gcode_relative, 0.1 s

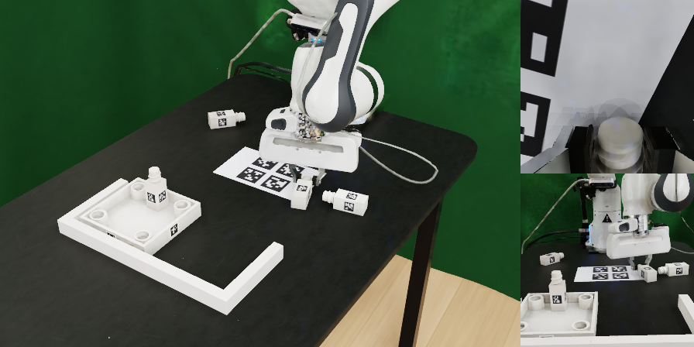R 275 95 23, 14 4 -99, -31 95 0, 24. Camera 1278 619 770, -71 -45 -55, -54 84 0

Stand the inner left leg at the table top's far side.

G91 G1 X15.9 Y-5.5 Z4.7 A-0.5 B0.1 C0.6 S0.0
